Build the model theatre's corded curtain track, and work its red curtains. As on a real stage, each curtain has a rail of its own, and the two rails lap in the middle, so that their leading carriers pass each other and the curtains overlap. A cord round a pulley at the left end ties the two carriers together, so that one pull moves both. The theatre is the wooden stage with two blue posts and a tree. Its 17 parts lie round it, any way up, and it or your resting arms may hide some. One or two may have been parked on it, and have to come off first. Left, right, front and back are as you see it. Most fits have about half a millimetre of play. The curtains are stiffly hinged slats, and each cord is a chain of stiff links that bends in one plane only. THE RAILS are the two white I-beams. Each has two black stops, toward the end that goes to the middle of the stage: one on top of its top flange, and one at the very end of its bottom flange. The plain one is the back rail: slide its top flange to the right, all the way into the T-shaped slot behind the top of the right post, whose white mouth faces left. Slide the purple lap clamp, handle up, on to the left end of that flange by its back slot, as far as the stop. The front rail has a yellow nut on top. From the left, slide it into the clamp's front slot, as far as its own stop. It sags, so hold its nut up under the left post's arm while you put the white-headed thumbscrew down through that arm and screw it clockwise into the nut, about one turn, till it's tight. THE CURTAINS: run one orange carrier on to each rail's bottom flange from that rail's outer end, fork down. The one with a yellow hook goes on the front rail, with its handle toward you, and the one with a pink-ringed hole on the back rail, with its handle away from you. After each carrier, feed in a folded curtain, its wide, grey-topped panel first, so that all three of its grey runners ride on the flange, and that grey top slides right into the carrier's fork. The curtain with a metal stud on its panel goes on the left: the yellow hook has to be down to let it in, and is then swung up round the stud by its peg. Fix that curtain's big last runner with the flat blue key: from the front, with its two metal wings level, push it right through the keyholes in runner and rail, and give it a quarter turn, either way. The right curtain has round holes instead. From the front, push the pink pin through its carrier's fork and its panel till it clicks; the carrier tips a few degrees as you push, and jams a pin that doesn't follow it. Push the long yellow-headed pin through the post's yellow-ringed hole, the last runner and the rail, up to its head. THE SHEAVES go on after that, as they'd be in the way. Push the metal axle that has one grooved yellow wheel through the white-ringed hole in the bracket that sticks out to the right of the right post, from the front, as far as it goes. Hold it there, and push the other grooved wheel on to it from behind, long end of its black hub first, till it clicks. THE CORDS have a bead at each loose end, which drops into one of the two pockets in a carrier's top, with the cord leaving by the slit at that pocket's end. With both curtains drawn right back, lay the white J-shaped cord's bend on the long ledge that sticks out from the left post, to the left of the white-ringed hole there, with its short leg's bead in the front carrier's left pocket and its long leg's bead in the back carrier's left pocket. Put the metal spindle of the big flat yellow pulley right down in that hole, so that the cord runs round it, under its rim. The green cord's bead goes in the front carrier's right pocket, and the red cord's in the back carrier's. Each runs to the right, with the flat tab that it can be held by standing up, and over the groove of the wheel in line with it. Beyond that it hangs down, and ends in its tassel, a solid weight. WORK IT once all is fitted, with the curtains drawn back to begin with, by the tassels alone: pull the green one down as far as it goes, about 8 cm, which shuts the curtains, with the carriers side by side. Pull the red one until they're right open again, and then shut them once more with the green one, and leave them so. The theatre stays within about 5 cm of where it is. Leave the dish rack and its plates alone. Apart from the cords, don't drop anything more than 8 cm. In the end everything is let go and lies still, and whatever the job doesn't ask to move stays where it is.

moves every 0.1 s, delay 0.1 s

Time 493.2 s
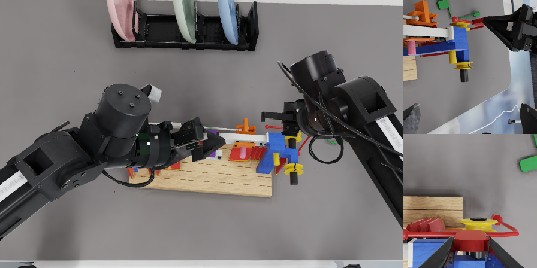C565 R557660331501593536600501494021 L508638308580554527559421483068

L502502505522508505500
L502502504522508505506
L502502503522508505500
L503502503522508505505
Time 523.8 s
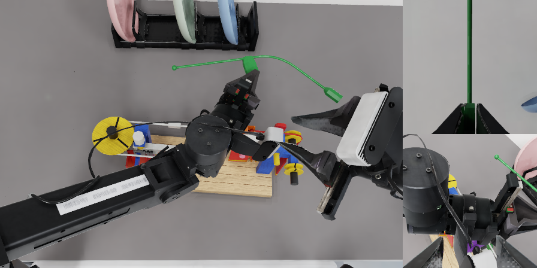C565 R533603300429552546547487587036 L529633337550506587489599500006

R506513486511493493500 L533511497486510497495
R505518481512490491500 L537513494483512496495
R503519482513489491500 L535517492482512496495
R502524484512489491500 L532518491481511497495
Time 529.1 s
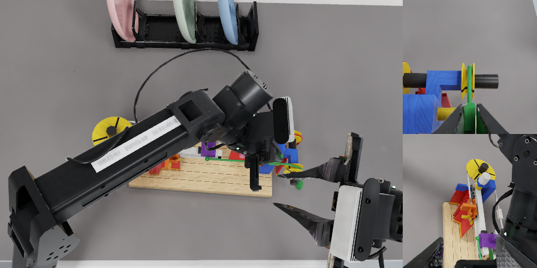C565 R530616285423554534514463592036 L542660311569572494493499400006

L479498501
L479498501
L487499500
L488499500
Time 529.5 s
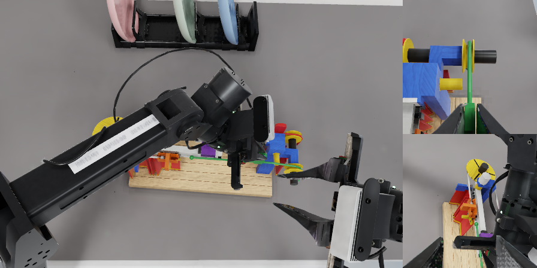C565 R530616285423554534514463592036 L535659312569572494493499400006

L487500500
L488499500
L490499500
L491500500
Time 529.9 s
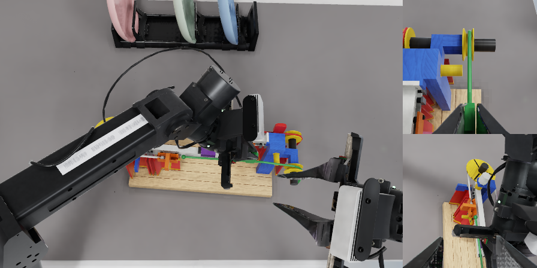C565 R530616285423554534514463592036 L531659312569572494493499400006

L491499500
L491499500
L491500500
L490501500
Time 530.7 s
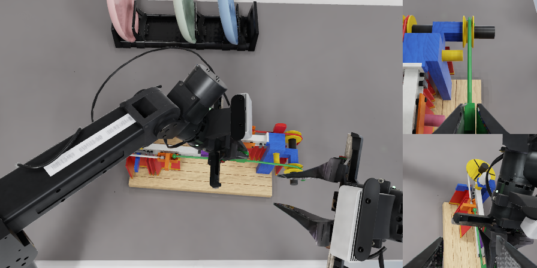C565 R530616285423554534514463592036 L526659312570572494492499400006

L498500499
L498500499
hold
hold
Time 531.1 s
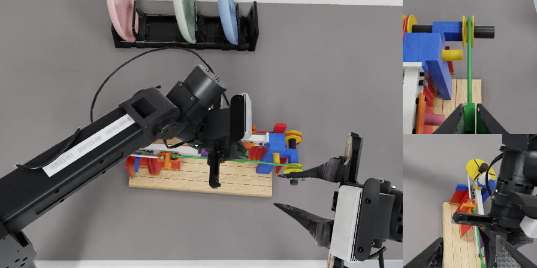C565 R530616285423554534514463592036 L526659312570572494492500400006

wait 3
L499502500
L499504501500500501495
L500504501
L500505501
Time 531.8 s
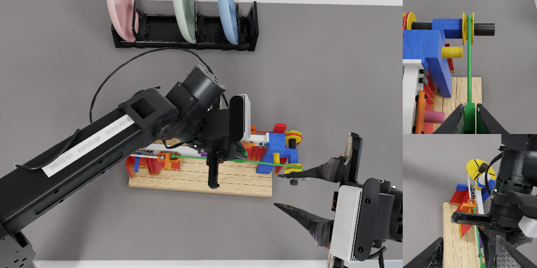C565 R530616285423554534514463592036 L526660312569572494492500400006

L500507501
L501507501
L502503501
hold
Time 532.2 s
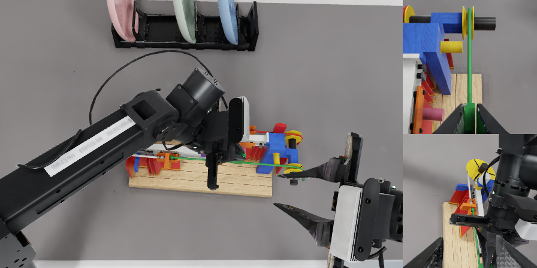C565 R530616285423554534514463592036 L525662312569572494492500400006

hold
hold
L501502501
L501504501
L501505501
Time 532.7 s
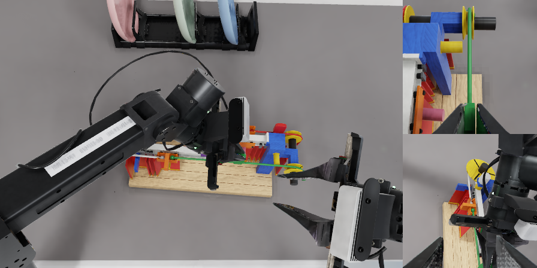C565 R530616285423554534514463592036 L526662312569572494492500400006

L501505501
L501504501
L501502501
hold
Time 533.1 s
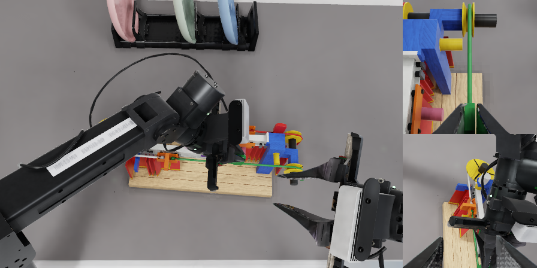C565 R530616285423554534514463592036 L526664312569572494492500400006

hold
hold
L501501500500500500514
L501501500500500500514
L501501500500500500511
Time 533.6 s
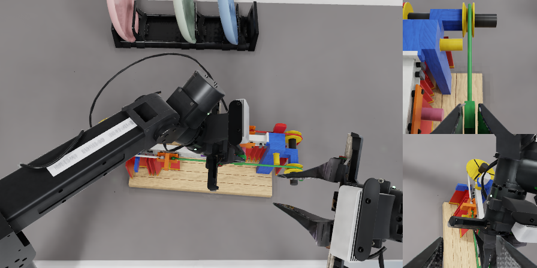C565 R530616285423554534514463592036 L526664312569572494492500400013

hold
hold
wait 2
R505511510499503497500 L497496500
R509522519498506494500 L493493500
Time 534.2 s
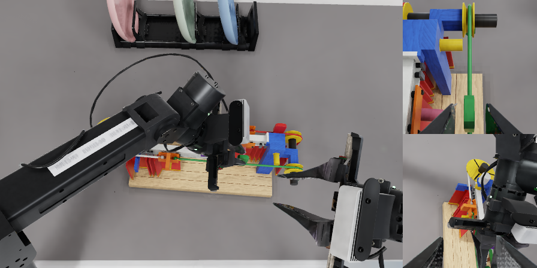C565 R531617286424555535515463592036 L526664312569572494492500400019

R510528521497506492500 L490490500
R511528520496505493500 L490487500
R514528519495504494500 L491487500
R515528518495504494500 L491488500
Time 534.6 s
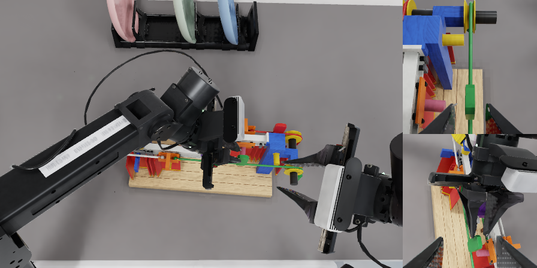C565 R536627294433563540522466591036 L523662313569573495493500400019

R517527516495504496500 L487485500501500500500
R519527515495505497500 L484482500
R518526513495504498500 L483481501502500500500
R519526511494504499500 L478478503503499502516
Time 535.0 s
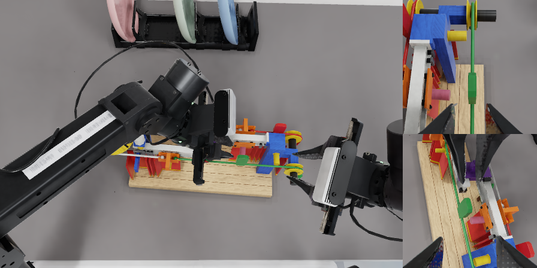C565 R544638302441570541529471591036 L518656313568573496493501400019

R519526510494504500500 L473475505504498503516
R519527508494504501500 L469473507505496504509
R517528508494503503500 L468475506505496505514
R515529509494503504500 L467476503505496505513
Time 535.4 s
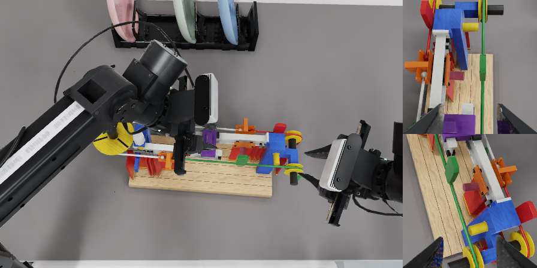C565 R552649306445573540537478590036 L509647316567575502496506400037

R514529509495502504500 L466477501505496505507
R508517506498500503500 L477485500503498504500
R507518503498501504500 L477486498502498504513
R510523502497502507500 L472484497503497505513
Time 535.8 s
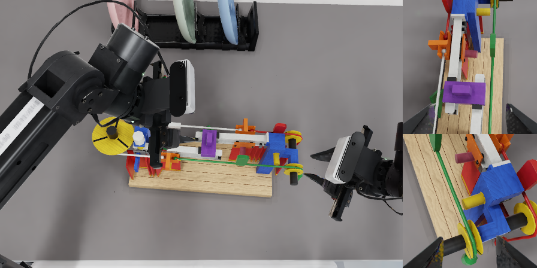C565 R558659309445574538543486589036 L500639317563577509500511401050

R512528502496503507500 L468481496504496505507
R507518502498501505500 L477486496503498504500
R505513501499501505500 L488495497
R505513499499502506500 L495500498
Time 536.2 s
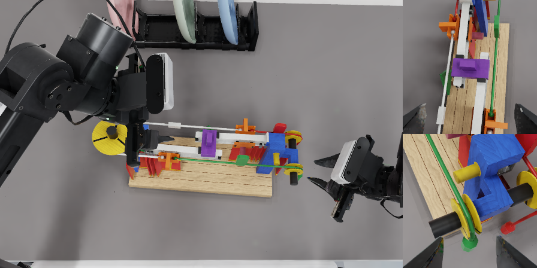C565 R563669310443573537548494587036 L492633316559579514502515401059

R504513498499502506500 L497500499
R502510498500501505500 L497499500
R502507499500500504500
R501506499500500504500
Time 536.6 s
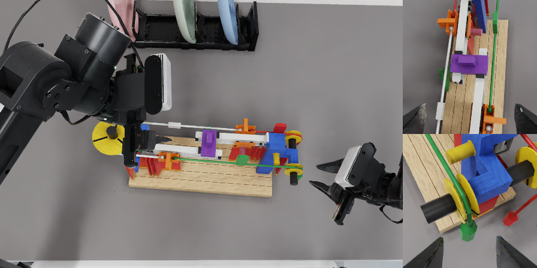C565 R566674310441571538552498585036 L491633315558580514502515401059

R500505499500500504500
R500505499500500504500
R501505499500500503500
R500504499500500503500
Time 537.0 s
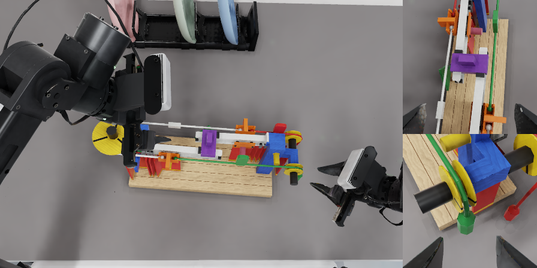C565 R567677310440570539554500584036 L491633315558580514502515401059

R499501499
R498499499
R497498499
R496498499
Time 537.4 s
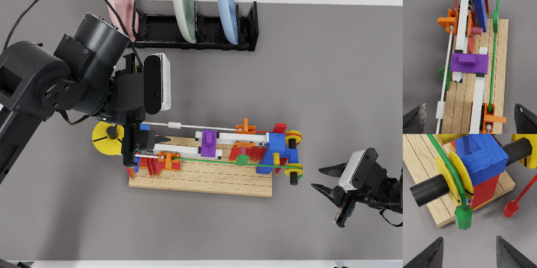C565 R568678310439569539554500584036 L491633315558580514502515401059

R496499499
R497499499
hold
hold
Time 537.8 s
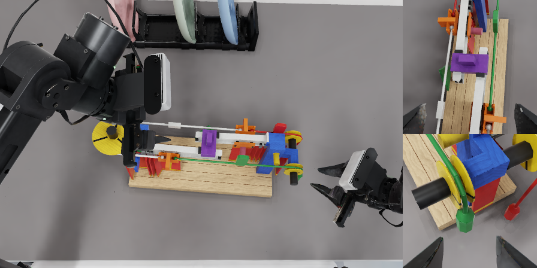C565 R567677310438568539554500584036 L491633315558580514502515401059

hold
hold
R495506503
R489512506
R489514508
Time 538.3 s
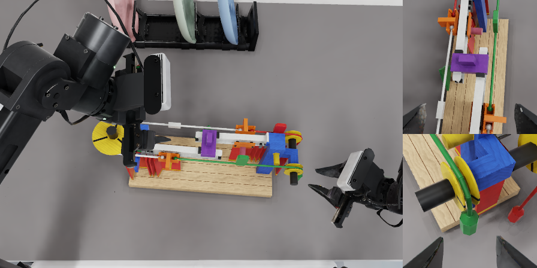C565 R565679310437568538553501585036 L491633315558580514502515401059

R492512509500503499500
R495511508500503499500
R499507506500503499500
R499505505
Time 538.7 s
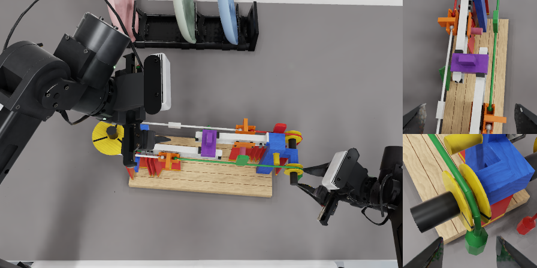C565 R561683311437567538553501585036 L491633315558580514502515401059

R498506504
R498507505
R498506505
R498506505
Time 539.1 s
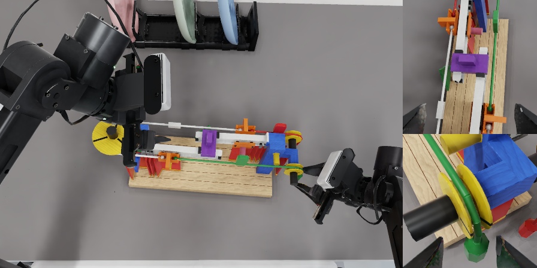C565 R560685312437567539553502585036 L491633315558580514502515401059

R499506504
R501504504
R502502503
R503501502
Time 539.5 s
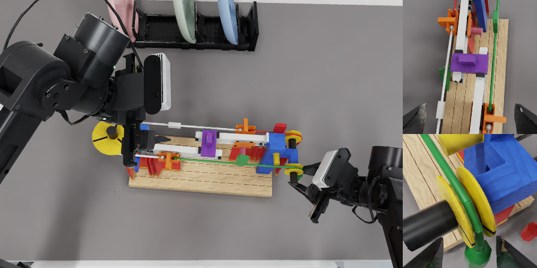C565 R559686313437567539554502584036 L491633315558580514502515401059

R503501502
R502501502
R502501502
R502501502
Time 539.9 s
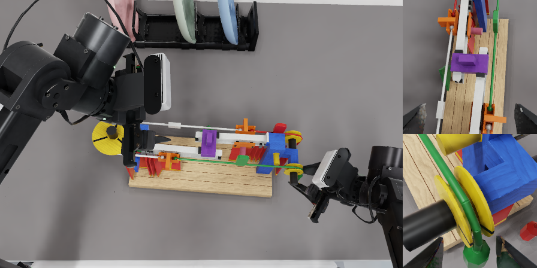C565 R559686313438568539554501584036 L491633315558580514502515401059

hold
hold
hold
R500500500500500500464
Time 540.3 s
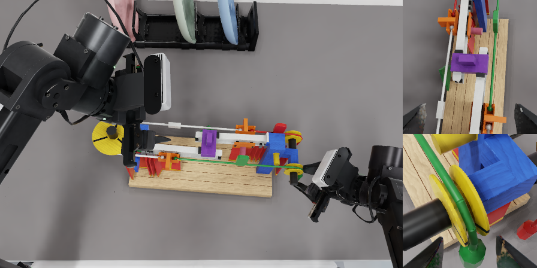C565 R559687314438568540555501584036 L491633315558580514502515401059

R500500500500500500464
R500500500500500500478
R500500500500500500486
R500500500500500500486
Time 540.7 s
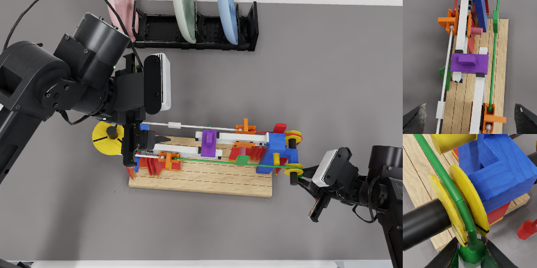C565 R559687314438568540555501584016 L491633315558580514502515401059

R500500500500500500486
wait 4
R500508500
R499516501
R499520501
R500521502
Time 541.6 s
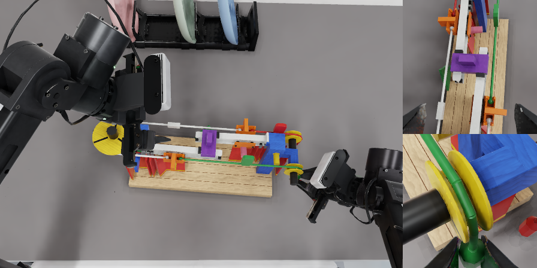C565 R559690314438567540554501584016 L491633315558580514502515401059

R501524501
R502527500
R503518500
R503517500499501498490
